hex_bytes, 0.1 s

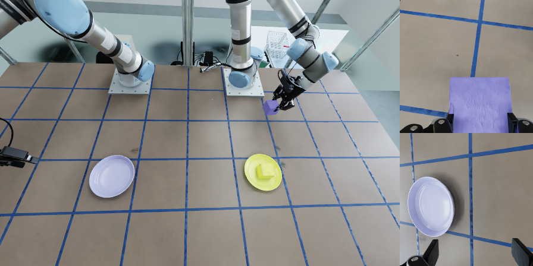R -588 629 214, 45 89 2, -89 46 -2, 88. L 437 687 582, -40 91 -7, -17 0 99, 52. Camera 815, 5 86 50, 100 -6 0

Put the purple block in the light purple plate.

8008008008008008000028C27C7858800800800DDA
